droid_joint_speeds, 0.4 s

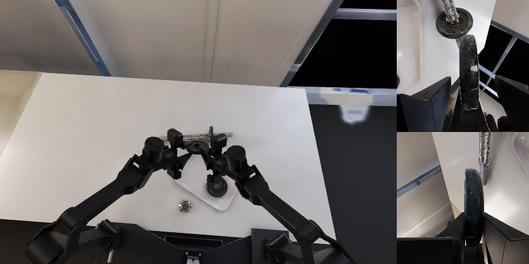R joints 36 85 44 13 -14 113, 322 -18 188, 56 69 -45, -63 1 -77, 13. L joints -33 81 47 6 17 -110, 326 32 190, 54 -70 -46, 63 -1 77, 45. Camera 58 -8 914, 43 2 -90, 7 -100 1

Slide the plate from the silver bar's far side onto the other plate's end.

[0.00, 0.00, 0.00, 0.00, 0.00, 0.00, 1.00, 0.05, -0.16, -0.05, -0.12, 0.04, 0.02, 0.48]
